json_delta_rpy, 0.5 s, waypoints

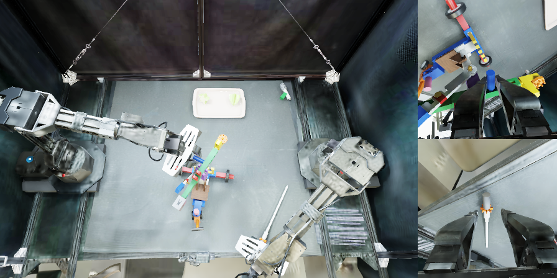R -288 -188 58, 17 -14 -97, 51 86 -3, 32. L -31 14 191, 14 -36 -92, 82 -48 31, 12. Camera -319 -5 974, 41 -2 -91, -2 -100 2

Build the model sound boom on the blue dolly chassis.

{"right": {"position": {"x": 0.4, "y": -4.6, "z": -13.1}, "rotation": {"roll": -0.1, "pitch": -0.1, "yaw": 0.1}, "grip": 0.52}, "left": {"position": {"x": 0.1, "y": -0.2, "z": 0.1}, "grip": 0.00}}
